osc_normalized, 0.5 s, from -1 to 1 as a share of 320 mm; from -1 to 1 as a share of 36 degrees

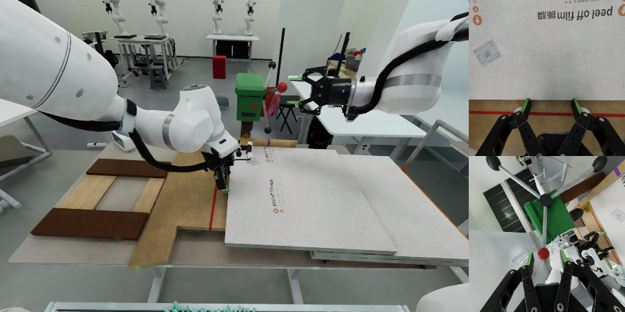R 540 -178 359, 37 92 -15, -39 1 -92, 63. L 415 16 71, -1 -25 -97, -100 4 0, 82. Camera -72 8 576, 79 -3 -62, -1 -100 3

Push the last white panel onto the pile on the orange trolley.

[-0.086, -0.218, 0.046, -0.003, -0.005, 0.006, -1.00, -0.006, -0.172, 0.000, 0.000, 0.000, 0.000, -1.00]
